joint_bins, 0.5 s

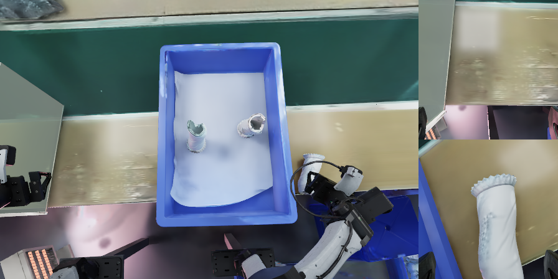R joints -60 87 60 -40 -30 -22, 243 -500 134, 61 -5 -79, -42 -86 -28, 85. L joints 13 77 98 -85 6 10, 270 294 315, 46 -1 -89, 2 -100 2, 98. Camera 179 -148 965, 25 -1 -97, -5 -100 0

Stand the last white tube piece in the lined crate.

128 128 128 129 128 128 224 128 128 128 128 128 128 255
